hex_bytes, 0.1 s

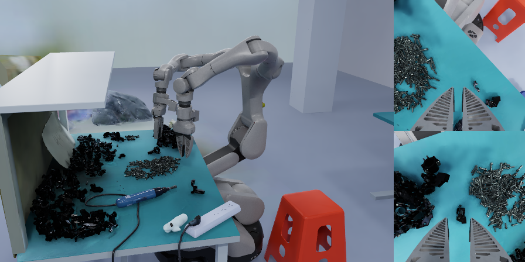R -217 707 1865, -10 98 -16, -24 -18 -95, 49. L -56 680 1543, -1 100 0, 83 1 -55, 18. Camera 810, 0 34 94, 100 0 0

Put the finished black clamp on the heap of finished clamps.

7F981F81786E82478A962800800800800800800D69
